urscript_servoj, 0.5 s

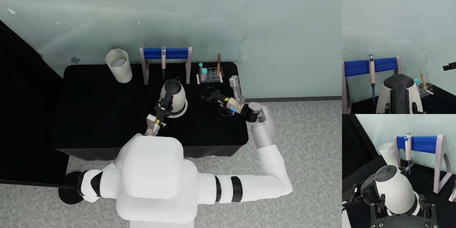R joints 7 60 -10 -99 67 26 38, 478 -202 262, 53 81 -26, 73 -59 -34, 69. L joints 5 19 41 -112 -10 2 23, 435 1 203, 93 -37 2, -37 -93 0, 49. Camera -26 -49 1210, 37 2 -93, 4 -100 -1
servoj([0.1259, 1.0543, -0.1678, -1.7289, 1.1655, 0.4560, 0.6629]) # right
rq_move(0) # right
servoj([0.0874, 0.3377, 0.7160, -1.9475, -0.1762, 0.0421, 0.4006]) # left
rq_move(76) # left

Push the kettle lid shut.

servoj([0.1745, 0.4052, 0.7153, -2.0933, -0.1636, 0.0792, 0.4343]) # left
rq_move(1) # left
